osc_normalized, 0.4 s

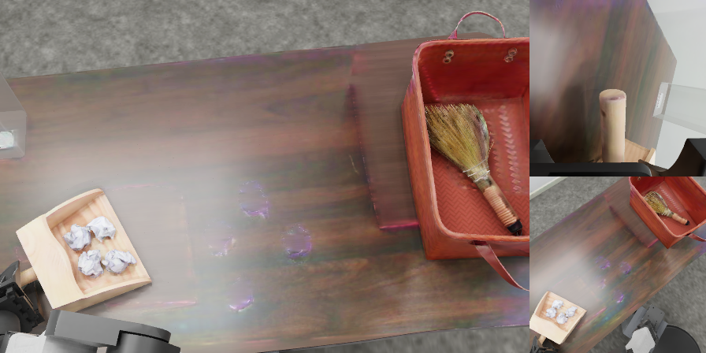R 336 262 42, 82 4 -57, 57 5 82, 48. Camera -55 8 1050, 36 -16 -92, -41 -91 0

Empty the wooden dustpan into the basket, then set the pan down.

[-0.002, 0.004, 0.003, 0.005, -0.001, 0.004, -0.25]
